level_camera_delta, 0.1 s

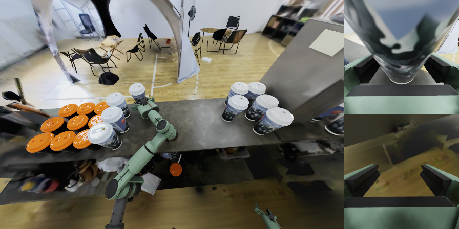R 791 1210 -132, 27 70 66, 92 0 -38, 75. L -215 455 465, -52 33 79, 84 0 55, 73. Base. Camera 483, -1 79 61, 100 1 0

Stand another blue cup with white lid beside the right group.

R500500500 L500496500499500500502 B500500500
